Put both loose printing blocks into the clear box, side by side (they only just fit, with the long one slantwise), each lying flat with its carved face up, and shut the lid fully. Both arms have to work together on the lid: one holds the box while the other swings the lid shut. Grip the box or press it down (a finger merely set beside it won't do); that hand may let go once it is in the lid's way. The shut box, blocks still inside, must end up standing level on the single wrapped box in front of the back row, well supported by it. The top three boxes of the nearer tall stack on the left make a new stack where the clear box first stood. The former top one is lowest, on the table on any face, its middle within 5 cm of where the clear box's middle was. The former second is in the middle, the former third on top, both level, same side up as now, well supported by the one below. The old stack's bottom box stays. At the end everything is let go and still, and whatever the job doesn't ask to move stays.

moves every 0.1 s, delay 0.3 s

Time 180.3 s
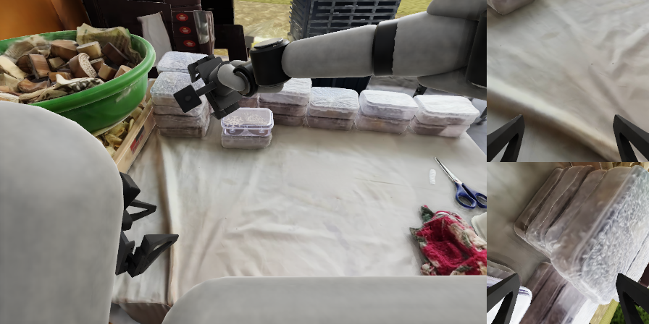C545 R473579389448566554451425545085e563519309 L461599312563554556567501425079e419502238

R489497497511507512500
R487496500507503507495
R485495500503499503500
R488493504e496507502
R491492506e497507502
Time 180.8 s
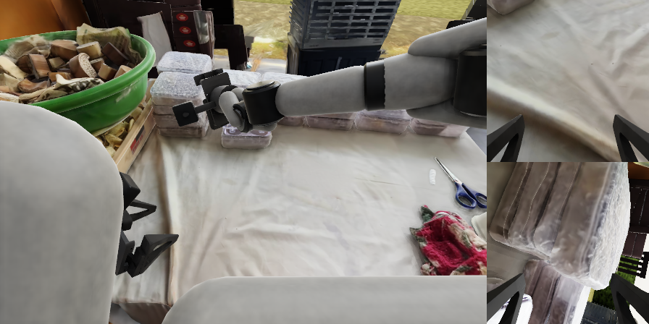C545 R473580388448543573474410535075e565527310 L461599312563554556567501425079e419502238

R491494505
R491495504
R490493504
R489492502
R491493501500498502460
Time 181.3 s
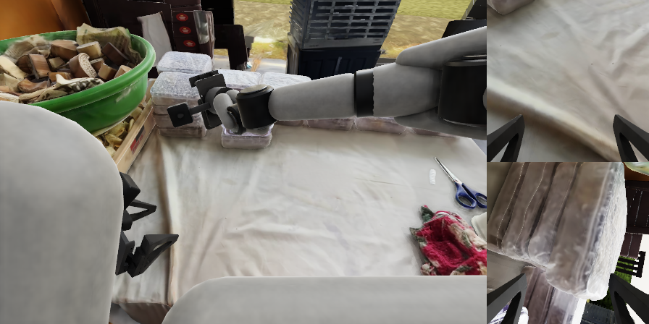C545 R470580389447541575475409533072e563531311 L461599312563554556567501425079e419502238

R493493500501498502460
R494493501501499501460
R495496499500499501460
R496496500500499501460
R496496500500499501460
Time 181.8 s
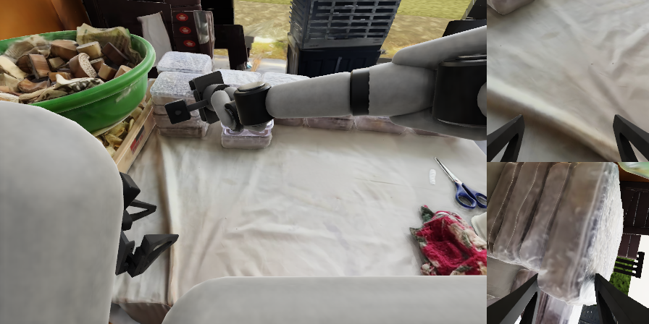C545 R469579391446540574476408532047e562531311 L461599312563554556567501425079e419502238

R496497499
R497497499
R498498500
hold
hold
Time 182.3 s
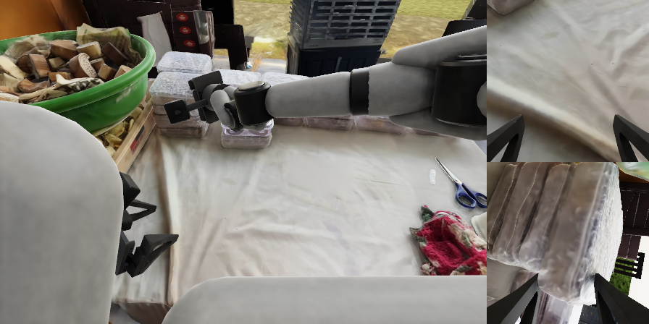C545 R468579390446540574476408532046e562531311 L461599312563554556567501425079e419502238

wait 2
R501491499
R502482498
R514484489
R526488483501501500460
R536495481501502499460
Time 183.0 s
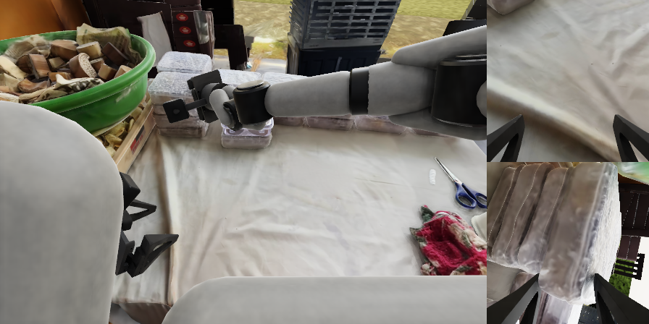C545 R467578390445540573476408533045e563530311 L461599312563554556567501425079e419502238

R537497482501502499460
R536496482502500500490
R535498481e534494484
R524499490e523500489
R523501489501500500490
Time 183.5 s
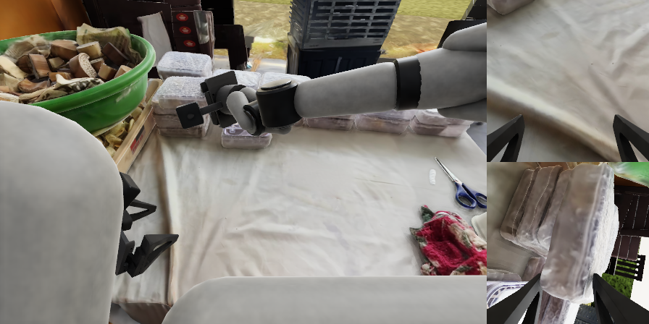C545 R476575380444541572475409533044e573525307 L461599312563554556567501425079e418502238

R527502485500499500490
R535504480500498500490
R535501481e531496477
R534499481503498500490e531497475
R533502479
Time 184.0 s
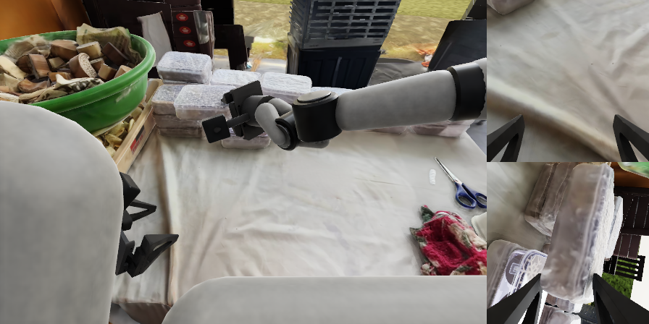C545 R490576370442542570474409533043e587522300 L461599312563554556567501425079e418502238

R524505488
R522502489500499501490
R524499485501497501490
R534503481501498500490e525497469
R537503484501499500490e524499467
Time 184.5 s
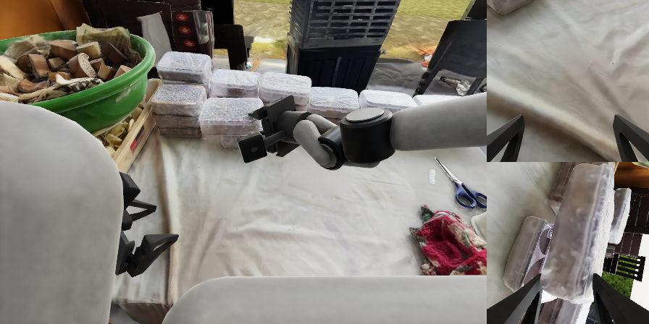C545 R503579362441542569472409532043e598520290 L461599312563554556567501425079e418502238

R536506484500498500490
R538510484499498499490
R537509487500498500490
R538507491500498500490
R539508492500497499490
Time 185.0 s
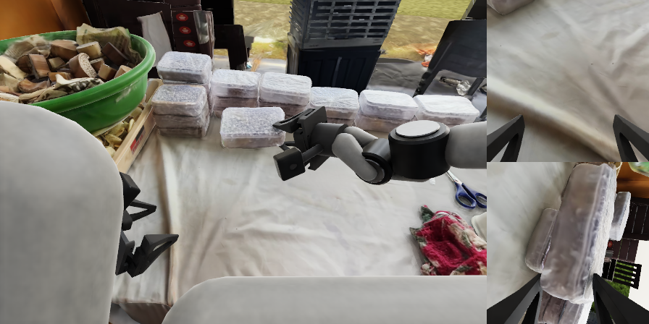C545 R517581352436542564470409529043e607517277 L461599312563554556567501425079e418502238

R525503495e509501482
R524504496501499499490e508503484
R528509492499497499490
R537516489497497499490
R542512494499499499490
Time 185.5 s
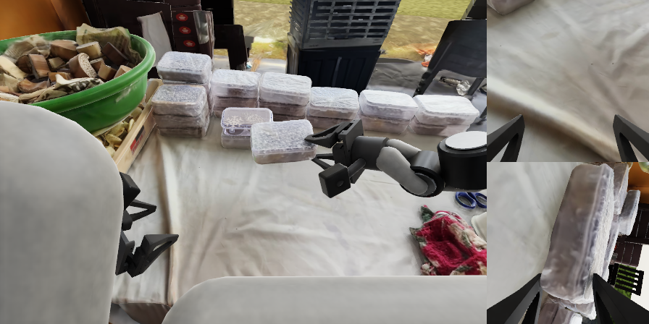C545 R532584347433543560467410528043e611515266 L461599312563554556567501425079e418502238

R535509493499498500490
R530508493499497500490
R523505495
R518505498501499500490e505505494
R513507498e505507496
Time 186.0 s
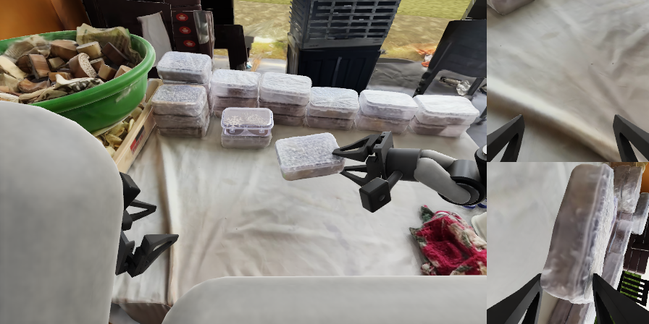C545 R548591343429547553463412528043e613515260 L461599312563554556567501425079e418502238

R511510495
R509510493498500501490
R508504497
R507501499
R505501499500500501490
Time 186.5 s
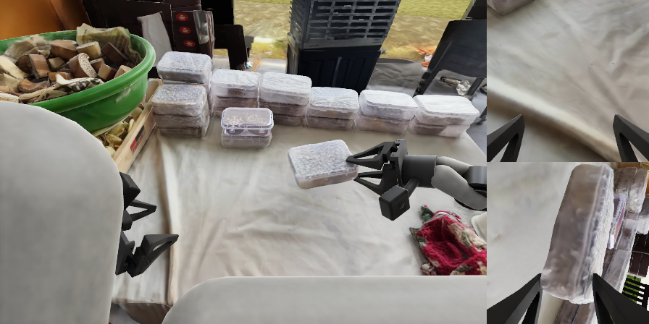C545 R555595341428547551461412527043e615516259 L461599312563554556567501425079e418502238

R506501500
R505501500
R504500500501499501490
R503500499e504505496
R503499500e504504496
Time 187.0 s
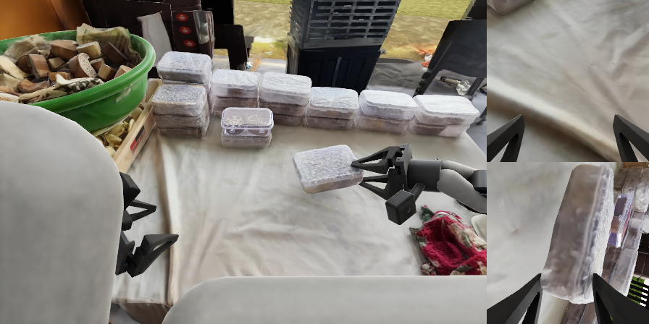C545 R558597340429548551460412528043e615517259 L461599312563554556567501425079e418502238

R501502496
R502504495
hold
hold
hold
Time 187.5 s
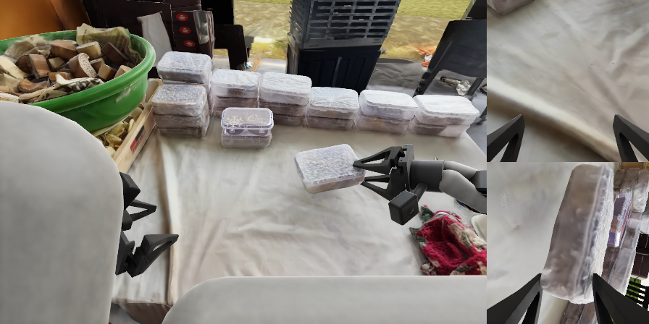C545 R558597341427547550461412526043e616518259 L461599312563554556567501425079e418502238

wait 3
R500501500
R500504500
R501505501
R501506501
R500506501
R498505501
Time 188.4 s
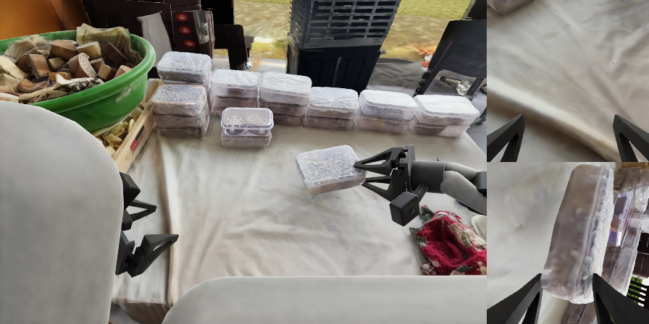C545 R559597340428547550461412527043e616519259 L461599312563554556567501425079e418502238

R498504501
R500505502
R500504502
R499504502e504508499
R499504502e504508499
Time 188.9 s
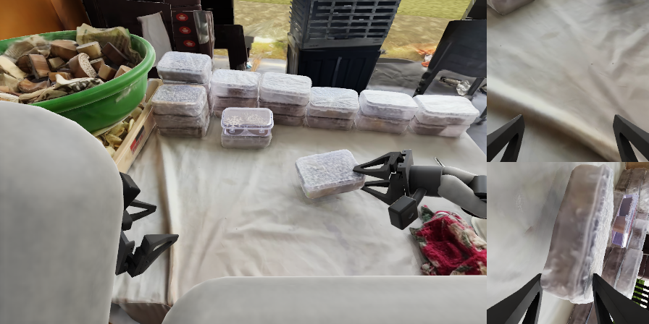C545 R559600340428548550460412527043e616520260 L461599312563554556567501425079e418502238

R500508498
R502509497
R501506501
R501505502
R501506501
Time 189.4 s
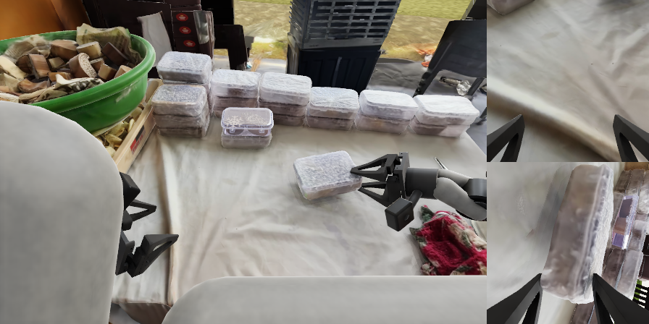C545 R558602340427547550462412527043e617523261 L461599312563554556567501425079e418502238

R499505501
R499503502
R499502502
hold
hold
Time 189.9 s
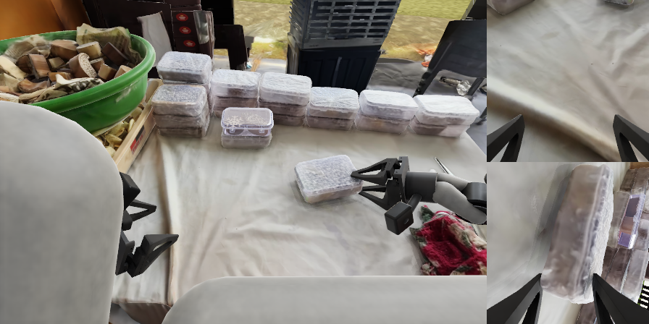C545 R559604340428548550461412527043e617524261 L461599312563554556567501425079e418502238

hold
hold
hold
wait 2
R501500500500500499516
R501500500500501499516
